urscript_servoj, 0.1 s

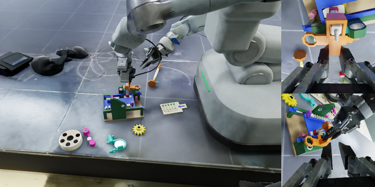R joints -99 67 28 105 -50 24 -13, 343 -139 199, 72 55 -42, 60 -18 78, 16. L joints -14 -84 96 -70 120 -31 -23, 420 -93 123, -5 -26 -96, 100 -8 -3, 16. Camera 368 863 873, -1 -76 -65, -100 2 0
servoj([-1.7248, 1.1640, 0.4872, 1.8317, -0.8672, 0.4188, -0.2335]) # right
rq_move(215) # right
servoj([-0.2425, -1.4676, 1.6722, -1.2201, 2.1007, -0.5384, -0.4067]) # left
rq_move(215) # left

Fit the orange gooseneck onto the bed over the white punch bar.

servoj([-0.2326, -1.4806, 1.6788, -1.1830, 2.1009, -0.5297, -0.4459]) # left
rq_move(255) # left
